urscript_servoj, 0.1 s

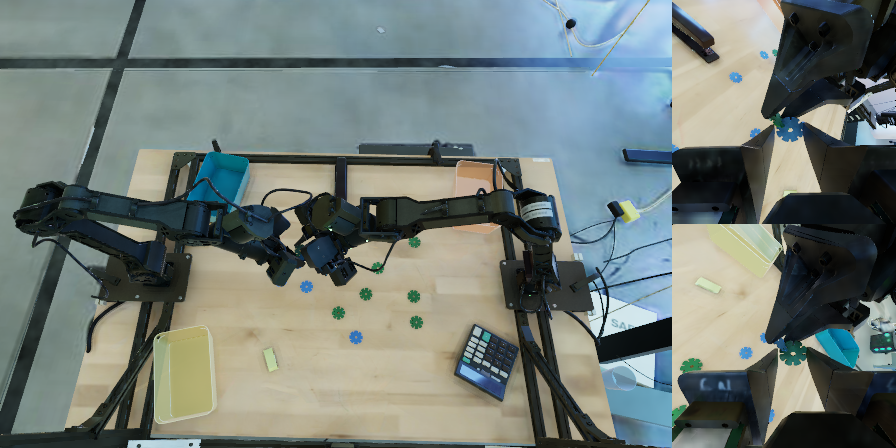R joints -1 115 93 -23 0 -46, 20 92 183, 2 70 -71, 72 48 50, 32. L joints 1 70 47 -22 1 -44, -6 109 184, -2 -70 -71, -71 -49 51, 31. Camera -305 16 1027, 42 1 -91, 2 -100 0
servoj([-0.0140, 2.0048, 1.6263, -0.3986, -0.0045, -0.7995]) # right
rq_move(154) # right
servoj([0.0190, 1.2195, 0.8228, -0.3835, 0.0152, -0.7698]) # left
rq_move(155) # left

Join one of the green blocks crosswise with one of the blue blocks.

servoj([-0.0105, 2.0055, 1.6280, -0.4014, -0.0141, -0.7993]) # right
rq_move(173) # right
servoj([0.0296, 1.2204, 0.8227, -0.3811, 0.0052, -0.7614]) # left
rq_move(171) # left
